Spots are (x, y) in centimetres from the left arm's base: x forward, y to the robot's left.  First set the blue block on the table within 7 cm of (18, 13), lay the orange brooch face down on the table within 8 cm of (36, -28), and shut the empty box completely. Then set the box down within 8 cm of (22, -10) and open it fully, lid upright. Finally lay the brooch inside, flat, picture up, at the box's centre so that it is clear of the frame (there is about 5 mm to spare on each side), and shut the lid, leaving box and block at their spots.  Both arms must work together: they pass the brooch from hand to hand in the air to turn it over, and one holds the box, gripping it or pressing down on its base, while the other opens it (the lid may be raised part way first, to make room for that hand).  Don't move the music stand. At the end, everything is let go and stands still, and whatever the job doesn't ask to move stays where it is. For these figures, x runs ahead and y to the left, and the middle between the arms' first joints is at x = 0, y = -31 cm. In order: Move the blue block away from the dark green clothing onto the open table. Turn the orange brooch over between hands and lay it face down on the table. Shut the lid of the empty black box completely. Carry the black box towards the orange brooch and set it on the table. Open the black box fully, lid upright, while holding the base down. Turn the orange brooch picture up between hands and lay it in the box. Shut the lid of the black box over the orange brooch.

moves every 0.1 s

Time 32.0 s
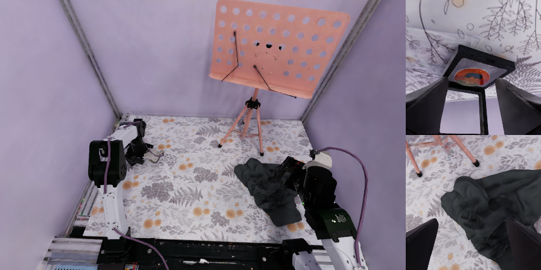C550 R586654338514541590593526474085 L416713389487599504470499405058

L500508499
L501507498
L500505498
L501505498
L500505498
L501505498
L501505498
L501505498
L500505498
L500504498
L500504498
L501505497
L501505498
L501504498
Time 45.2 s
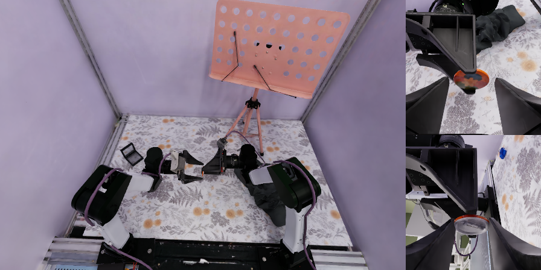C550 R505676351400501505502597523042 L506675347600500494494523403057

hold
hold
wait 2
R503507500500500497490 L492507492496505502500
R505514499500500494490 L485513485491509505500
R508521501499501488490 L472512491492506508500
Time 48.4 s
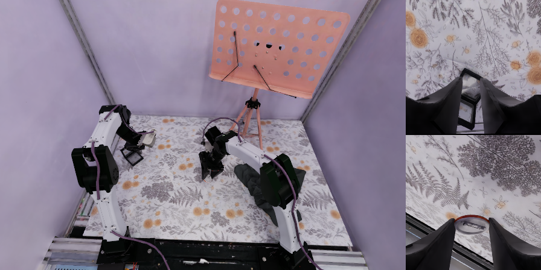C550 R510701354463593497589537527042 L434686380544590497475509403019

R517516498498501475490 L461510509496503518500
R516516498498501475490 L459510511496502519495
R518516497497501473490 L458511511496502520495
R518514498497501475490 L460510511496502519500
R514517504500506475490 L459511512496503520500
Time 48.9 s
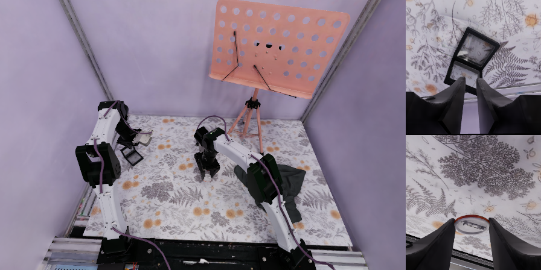C550 R510705357484599497594516531042 L420689388522598498473504404013

R514519506502511476490 L460511511495503519500
R512517508503513478490 L463510509495502517500
R509517506503511484490 L469508510498501514495
R508516503501508489490 L476506508499501512495
R507514501500506493490 L482503510501501510500
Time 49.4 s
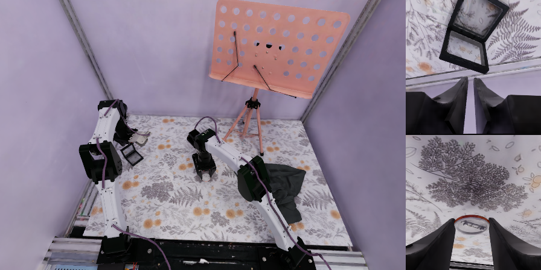C550 R509710360499600501597501524042 L408691393504600498473499404007

R504513502500505495490 L485502514503501508500
R503512502501505496490 L488503515503500506500
R502511502501504497490 L489504514503500505500
R502510502501504497490 L490504513503500505500
R503512499499503497490 L495505512503500502500
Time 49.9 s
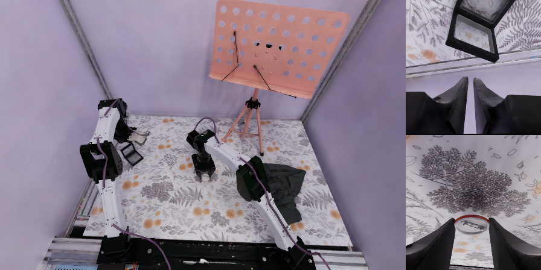C550 R508712361499600502597501523042 L405690397497600503473502404006

R504514496498503497490 L499505512503500500500
R504515494497503497490 L501505511503499498500
R505514494497503497490 L502505509
R505513493496503497490 L502505507
R505511493497503497490 L502505506
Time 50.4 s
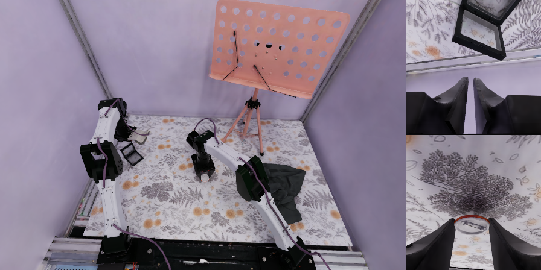C550 R508713361498600502597501523042 L405690398496600505473504404006

R506511494497503497490 L502505505
R506511494497503496490 L503505505
R506509494497503496490 L502505504
R505508495497503497490 L502504502
R504506495497502497490 L501502501
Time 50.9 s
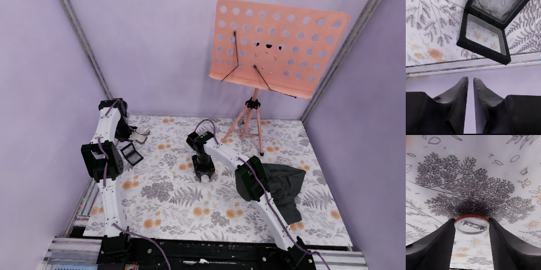C550 R508715360499600501598501521042 L405692400498600505474505404006

R503504496 L501499500
R503502497
R502499498
R501497499
R501497499
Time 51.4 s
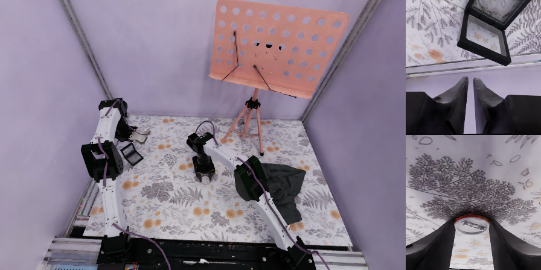C550 R509716359501600499598499520042 L405692400499600506474505404006

R501497500
R500498501
R498498503
R498498503
R498498503
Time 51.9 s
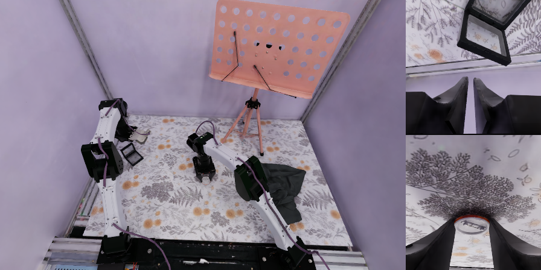C550 R510716359502600498598499520042 L405692400499600506474505404006

R498499503
R499499502
R499499502501500501523
R500500501501500501523
R500501501501500501522
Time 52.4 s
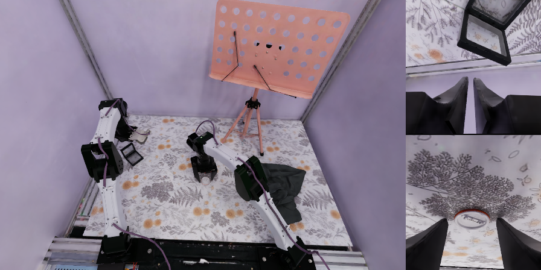C550 R509716359501600498598499520063 L405692400499600506474505404006

hold
hold
R500498500
R500498500
R502495498500500500500 L499509500499501500500
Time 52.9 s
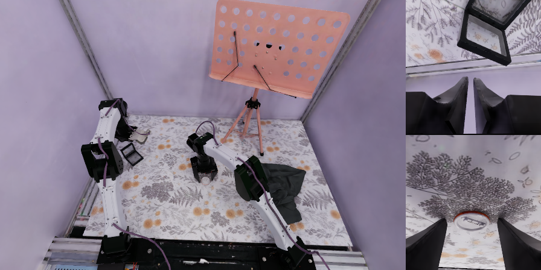C550 R509716359501600499598499520064 L405692400499600506474505404006

R503492495499500499500 L499518501497501499500
R499483493499501501500 L497528503496501499500
R495475491499503504500 L496538503494500498500
R489466486499505509500 L500535500496498499500
R484457483500507515500 L505525498499497499500
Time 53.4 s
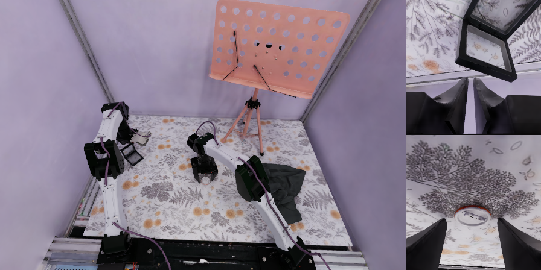C550 R509714357500600497598501518064 L405700400499600501475501403006

R482455481502510521491 L517512488
R479457483504513526491 L527501481
R480463483505515528485 L532490479505499500500
R480467486505516529491 L535484484507500501500
R481471488505517529486 L533492488507501501500
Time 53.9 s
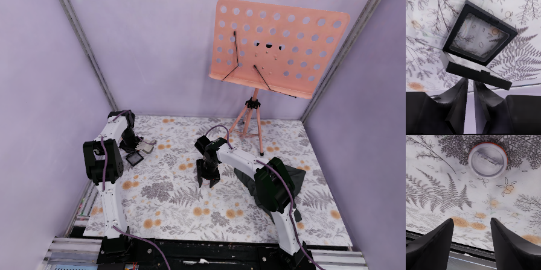C550 R508704345478597500597522505046 L413704391500600499476499403006

R481471489504517530492 L529505487505500500500
R482470490505517530487 L523516487503501500500
R482469492505517530492 L519520488
R483467494505517530487 L515517493503502500500
R483467494506518530492 L513514496503502500500
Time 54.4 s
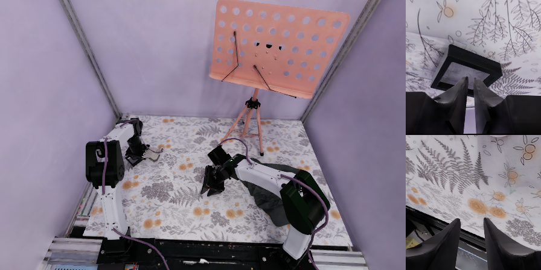C550 R508699335454588510587547488028 L419711385499600498476498403006

R485468496506518529486 L510509497503502500500
R487468497507519528491 L510511494
R487467500508520528487 L510510493500502500500
R488468500509521527493 L510510492498502499500
R488470497508519526492 L510510492497502499500
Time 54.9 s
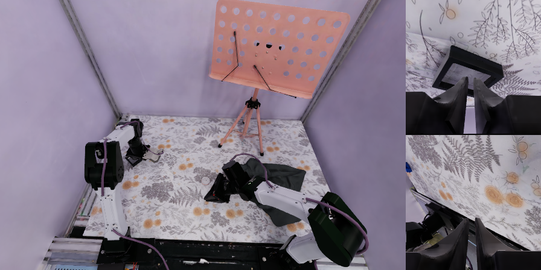C550 R510695327438573527569568474009 L419711385498600501476501403006

R489470495508517525500 L510510492497502499500
R489474497506512520492 L510510492497502499500
R490478497505507516500 L510510492497502499500
R489481501505502511500 L510506488496502498500
R491487502504499507500 L510502485494501498500
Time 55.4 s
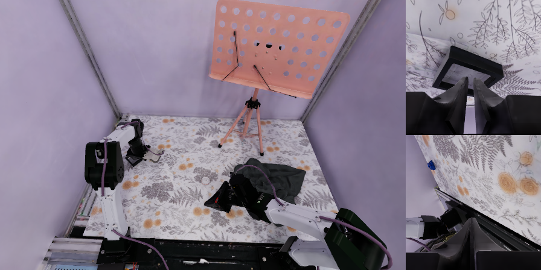C550 R509693322430562535555578470000 L419711385497600502475501403006

R492489503504499505500 L509495485494498497500
R492489504503499504500 L508487485494495497500
R493489504503499504500 L506485487495487497500
R493489504503499504500 L503483492497480498500
R493489505503500504500 L499484500499474499500
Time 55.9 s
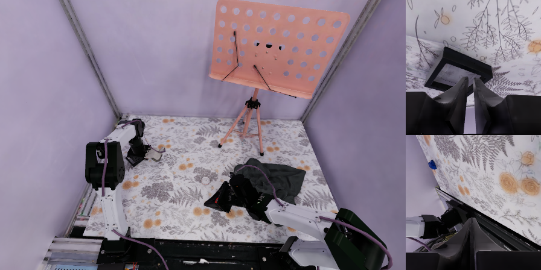C550 R509692322430562536554579471000 L421709382499600498486498401006

R493489505503500504500 L496488504500470500500
R494490504503500503500 L496494503498469500500
R495491504502500503500 L494500500497468499500
R496493503 L493501498496467499500
R497494503 L493499498497467499500
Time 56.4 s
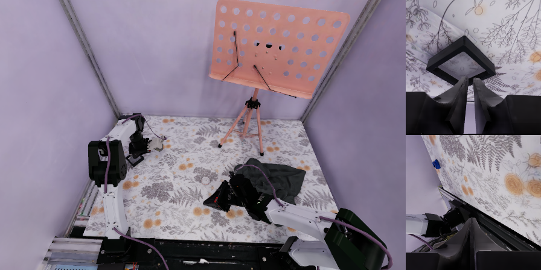C550 R508691322428559537553580473000 L421707385499600499519499402006

R497495502 L492497500498467500500
R498496502 L491497501498466500500
R498497502 L489498501497466500500
R499498501 L489498501497466500500
L488499501498467500500
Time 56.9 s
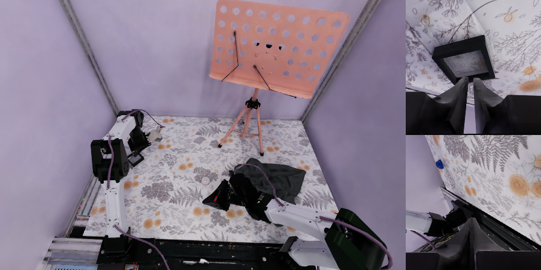C550 R507690323428558537552581473000 L420706388500600499553500415006

L489499501498467500500
L489500502499473500540
L490502504500479500540
L491505503500485500540
L491504503500489500540
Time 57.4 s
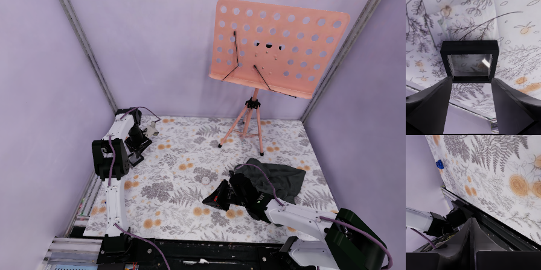C550 R507690323428558537552581473000 L419707390500600500572500431055

L491506502500494500536
L491507501499498500522
L491507499499500500500
L491507500
L492506500
L492506500
L492506500
L492506500
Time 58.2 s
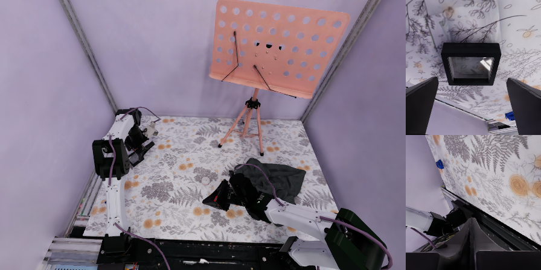C550 R507690323428558537552581473000 L418708390500600499574500433084

L492506500
L494504500
L497501501
hold
L501499501
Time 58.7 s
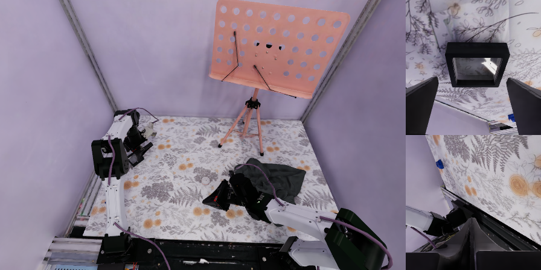C550 R507690323428558537552581473000 L416709390500600499574499433084

L501498500
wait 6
L501499500501501500500
L502499500
L503499498
L503497497
L503496498
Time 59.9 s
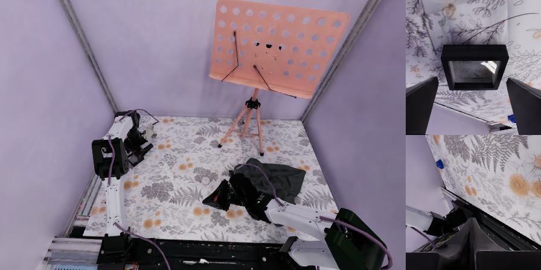C550 R507690323428558537552581473000 L416711389500600497574498433084

L503492501
L502490503
L502489503503501500500
L502489503
L502489503
L502489503
L502489503
L502490503
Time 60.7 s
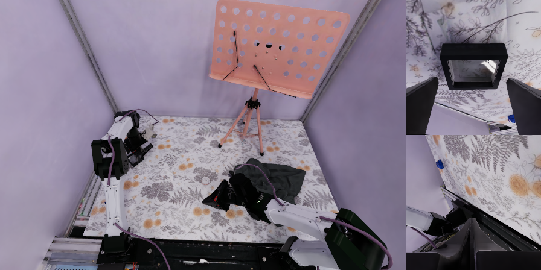C550 R507690323428558537552581473000 L416710389500600498574499432084

L502494502
L502498501
hold
L500502499
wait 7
L500502498
L501502497
L500505497
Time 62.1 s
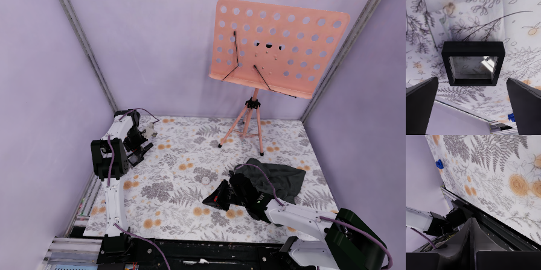C550 R507690323428558537552581473000 L417709389500600499573499432084

L500508497
L500511498
L500511500
L500511501
L500508502
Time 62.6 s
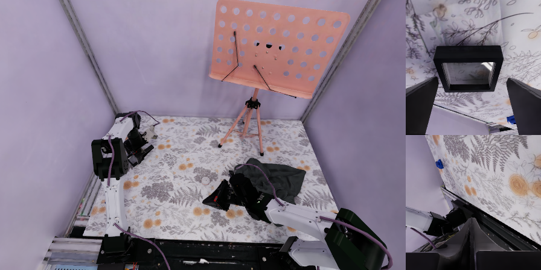C550 R507690323428558537552581473000 L417712388500600497573498432084

L499508504
L499509505
L499509504
L499509503
L500509501
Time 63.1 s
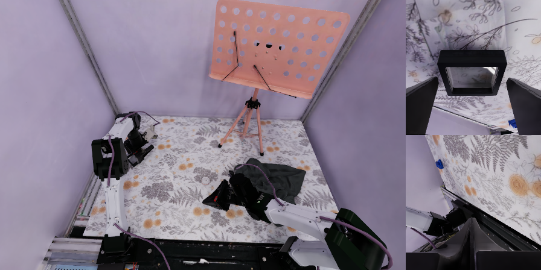C550 R507690323428558537552581473000 L417713389500600499573499432084

L500509500
L500509500
L500509499
L500508499
L500507499
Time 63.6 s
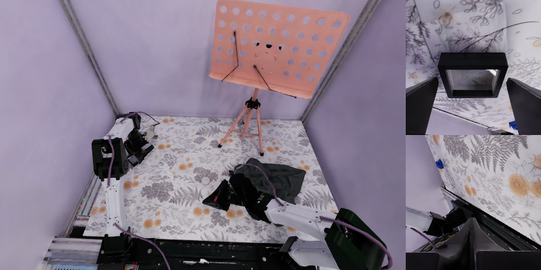C550 R507690323428558537552581473000 L417714389500600500573500432084

L500505499
L500505499
L500505499
L500505498
L500504498
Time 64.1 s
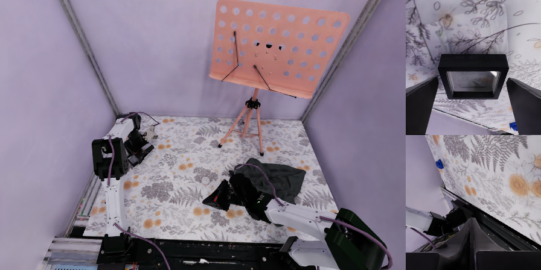C550 R507690323428558537552581473000 L417714389500600500573500432084

L500503499
L500502499
hold
hold
hold
hold
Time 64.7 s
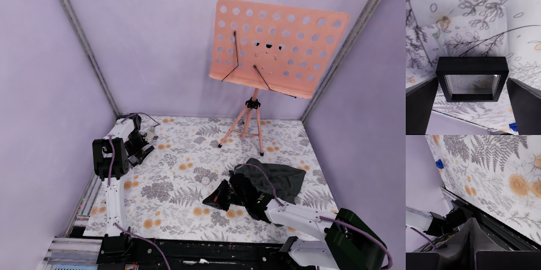C550 R507690323428558537552581473000 L417715389500600499573499432084

L500499500500500500460
L500499500500500500460
L500499500500500500460
L500499500500500500460
L500499500500500500460
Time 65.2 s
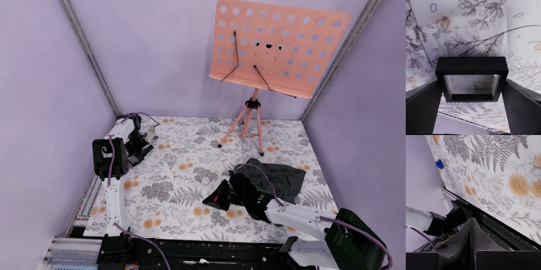C550 R507690323428558537552581473000 L417715389500600499573499432069

L500499500500500500460
L501494497499497500490
L503488494499494500490
L511482492500487500490
L519476490502482500490
L530475483503477500490
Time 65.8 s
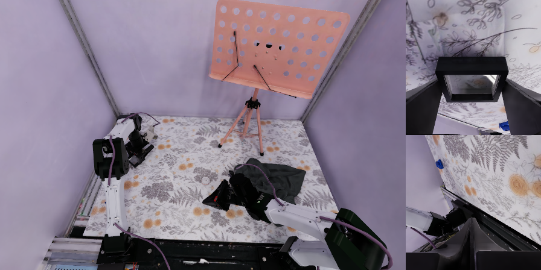C550 R507690323428558537552581473000 L419715387500600497580498440069

L538473476504475500490
L534473481505478501490
L534474485507477501490
L533476488509476501490
L529480486507478500490
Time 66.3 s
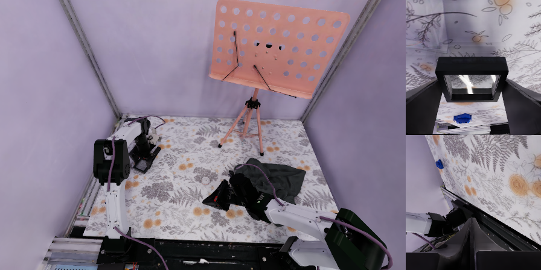C550 R507690323428558537552581473000 L431712375500600494592498461069

L533480484507477500490
L535480486508476500490
L531481487508478500490
L534483486507477500490
L535485486508476500490
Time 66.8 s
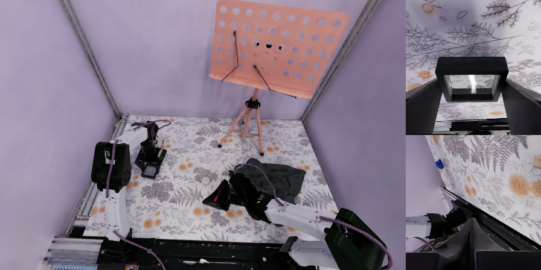C550 R507690323428558537552581473000 L442710367500600495598499481069

L531488488507478500490
L533490484507478499490
L534491485507476499490
L530492487507478499490
L533492486507477499490
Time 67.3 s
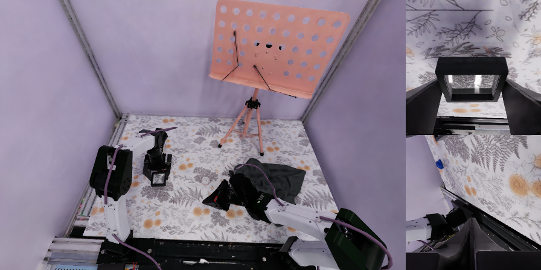C550 R507690323428558537552581473000 L454711356500600495600501507069

L535493486507477499490
L531494487507479499490
L530494487506481499490
L527495491507483499490
L523496493507485499490
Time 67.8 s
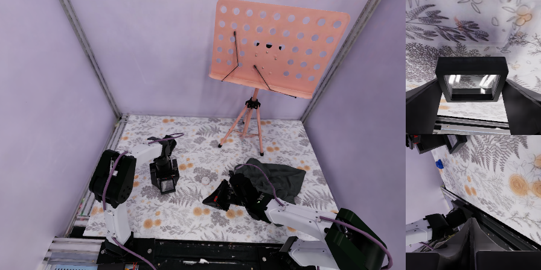C550 R507690323428558537552581473000 L464713348499600496596502526069

L519495495506488498490
L514496499506492498490
L510497501506494498490
L508499501506497499490
L508499501506498499490
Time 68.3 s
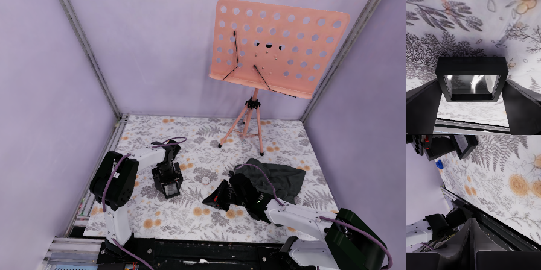C550 R507690323428558537552581473000 L468715345500600497594501534069

L507497502506499499490
L504498500504501500490
L501500498502502500490
L499501497501503501490
L499501497501503500490
L499501497501503501490
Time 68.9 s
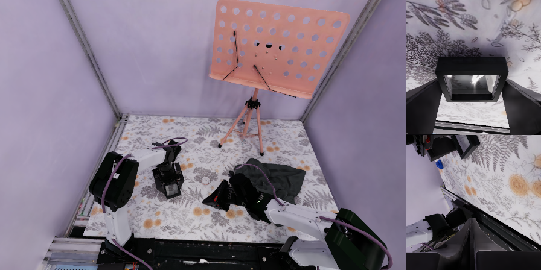C550 R507690323428558537552581473000 L469715345501600498594500534069

L499501497501503501490
L499501497501503501490
L499501497
L499501497
L500500497
L500500497
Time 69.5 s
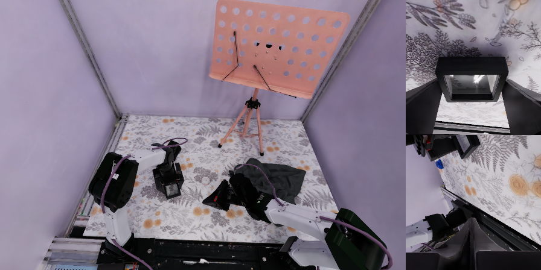C550 R507690323428558537552581473000 L469715345501600499595499532069

L499500497
L498500498
L497500499
L497500499
L497500499
L498500499500500501516
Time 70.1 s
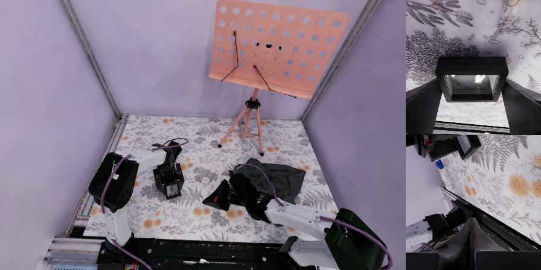C550 R507690323428558537552581473000 L470715344501600499595499531069

L498500499500500501516
L498500499500500501516
L499498503
L500498504
L500498504
L500498504
L497488499499502501500
L495478495497506502500
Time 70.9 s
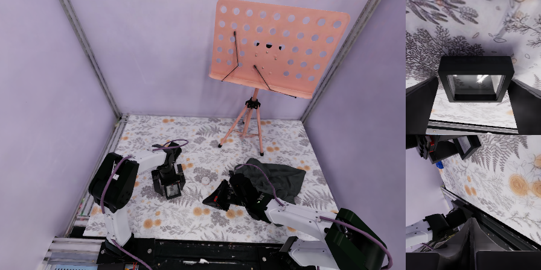C550 R507690323428558537552581473000 L468716343500600497595501530084

L496474497497513502500
L500471502498520500500
L504477506500525499500
L506483506499529499500
L506490504497530500500
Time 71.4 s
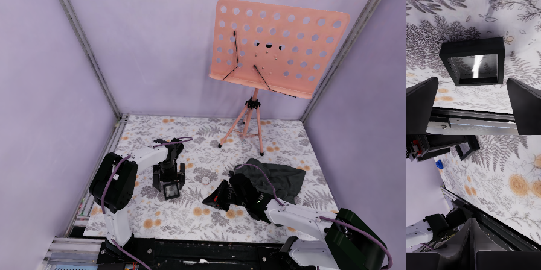C550 R507690323428558537552581473000 L468709343497600496600504506084

L506494504496530501500
L505498503495530502500
L504501502494530502500
L504500502494530502500
L504500503494530502500
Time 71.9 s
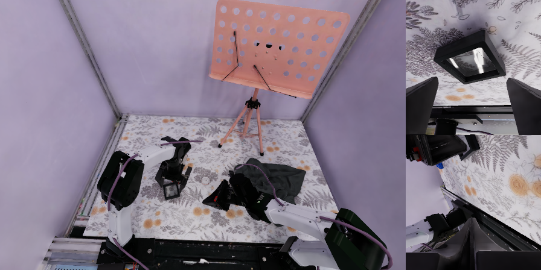C550 R507690323428558537552581473000 L470708344492599494596506471084

L505500504494530502500
L505500504494530502500
L505500504494530502500
L505500504494530501500
L505500503494530501500
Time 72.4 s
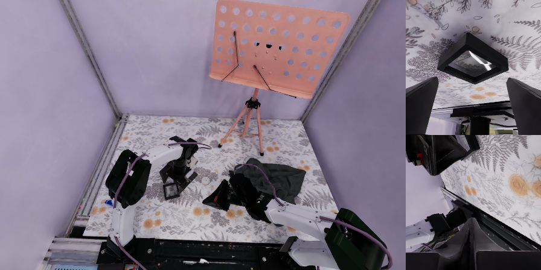C550 R507690323428558537552581473000 L471707345487599493581506442084

L506500504494530502500
L506500504494530502500
L507500504494530502500
L507501504494530502500
L507501504494529502500
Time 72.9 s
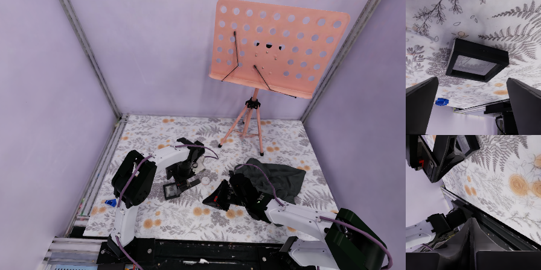C550 R507690323428558537552581473000 L473707346481598494553505415084

L509503505494527501500
L511504506495526499500
L511508505496518499500
L510511503497511498500
L509513503498505498500
